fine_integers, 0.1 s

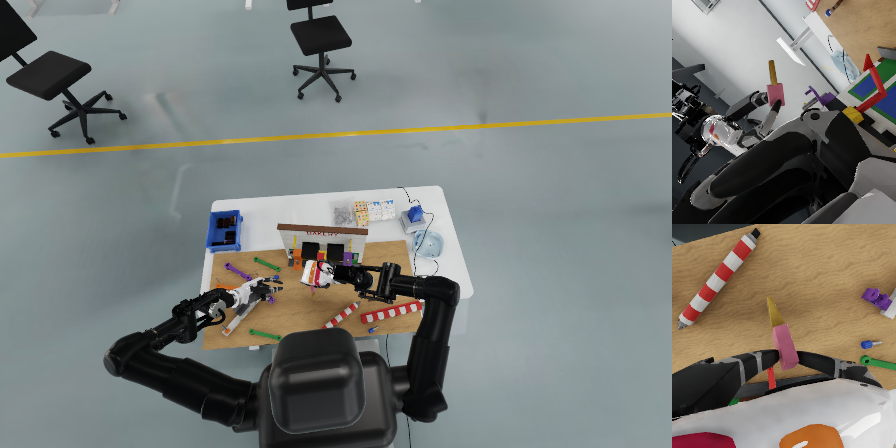R 347 50 246, -6 10 -99, 19 98 8, 10, tips -24 128 186, -25 162 193, -32 130 140, -50 131 137, -69 135 136. L 348 164 257, 12 -99 -7, 68 13 -72, 34, tips 25 120 190, 26 174 196, 33 132 138, 50 134 137, 68 137 134. Camera 8 -25 1314, 49 -1 -87, -2 -100 0
34725,5026,24565,-2863,-30528,-1412,1044,-2381,12784,18639,-2549,16232,19332,-3246,12976,13999,-5002,13080,13738,-6928,13545,13598,34826,16425,25721,6137,18539,-16482,3404,2542,11993,19050,2637,17363,19567,3284,13215,13849,4983,13400,13688,6828,13673,13448

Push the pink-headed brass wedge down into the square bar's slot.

34710,5028,24545,-2871,-30529,-1409,0,-2381,12784,18639,-2550,16238,19335,-3246,12977,13999,-5002,13080,13738,-6928,13545,13598,34202,12026,25161,5404,17935,-17065,3174,2550,11969,19054,2639,17389,19574,3284,13215,13849,4983,13401,13688,6828,13673,13448
